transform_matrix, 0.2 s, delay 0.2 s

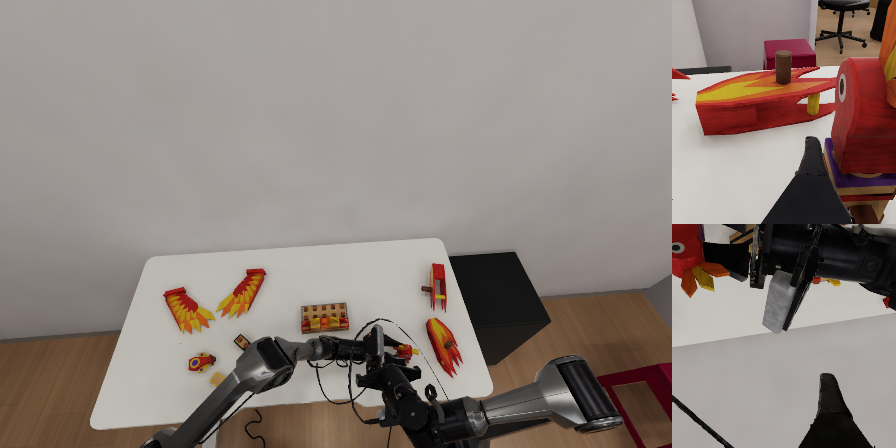R 164 -164 278, 73 17 -66, -8 98 17, 39. L 226 -262 80, -11 -96 -24, -99 12 -1, 51. Camera -61 -56 1073, 63 -4 -77, -8 -100 -1
right matrix: -0.680 -0.075 0.730 0.164 0.077 0.982 0.173 -0.164 -0.729 0.173 -0.662 0.278; gripper: 0.039
left matrix: -0.039 -0.993 -0.113 0.226 -0.236 0.119 -0.964 -0.262 0.971 -0.011 -0.239 0.080; gripper: 0.051

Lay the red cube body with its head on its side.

right matrix: -0.680 -0.075 0.729 0.164 0.077 0.982 0.173 -0.164 -0.729 0.174 -0.662 0.278
left matrix: -0.027 -0.995 -0.098 0.227 -0.257 0.102 -0.961 -0.265 0.966 0.000 -0.258 0.071
